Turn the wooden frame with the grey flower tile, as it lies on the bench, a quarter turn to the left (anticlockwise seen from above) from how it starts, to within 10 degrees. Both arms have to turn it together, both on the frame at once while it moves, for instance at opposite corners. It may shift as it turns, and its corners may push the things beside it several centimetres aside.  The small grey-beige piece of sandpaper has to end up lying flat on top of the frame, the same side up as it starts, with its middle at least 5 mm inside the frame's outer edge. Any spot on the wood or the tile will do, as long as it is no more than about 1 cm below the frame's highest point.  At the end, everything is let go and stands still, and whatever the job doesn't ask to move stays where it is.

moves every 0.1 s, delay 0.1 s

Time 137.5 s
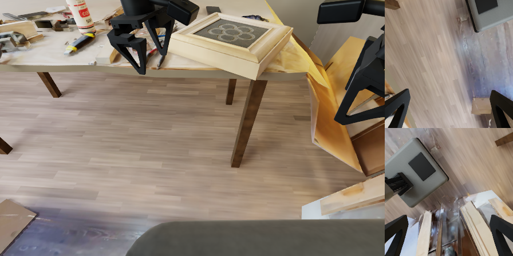C546 R558547307483598513560500580089e606495234 L480551351511599495461500408089e427507275

L519499529497508498500e525500528
L520495531499508498500
L517493518500507499500
L515496519499506499500
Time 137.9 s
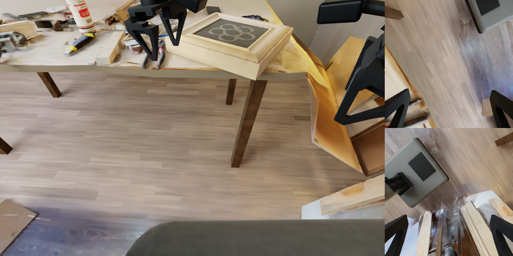C546 R558547307483598513560500580089e606495234 L487549362514599493452500412089e436508286

L514499525498507499500e532493519
L517498529499507498500
L518493517500506498500
L517493513500506499500
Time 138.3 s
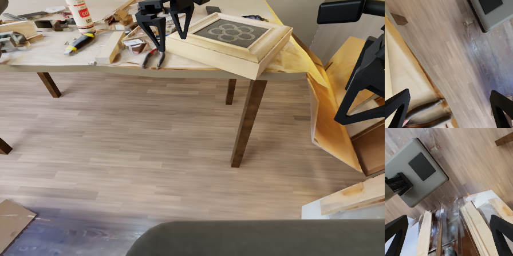C546 R558547307483598513560500580089e606495234 L491550372516598490446500416089e447506293

L512495514500505500500
L510497514499504500500
L512497510499504499500
L511495508500504500500
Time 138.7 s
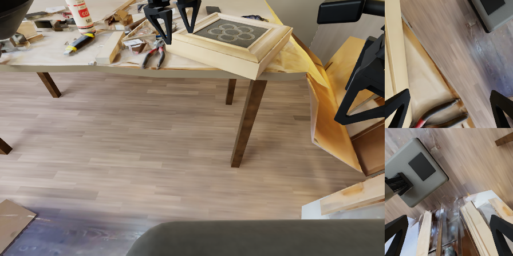C546 R558547307483598513560500580089e606494234 L493550378516598488443499418089e459503296

L509496506500504500500
L508496505
L508496504
R499497501 L505497503499503500500
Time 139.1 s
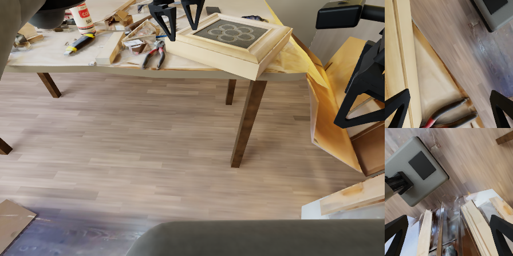C546 R558548306483598512560501580089e606493235 L496548380516598489440501420089e470501298

R498497502 L502499504
L502499504
L503498502
L503499499
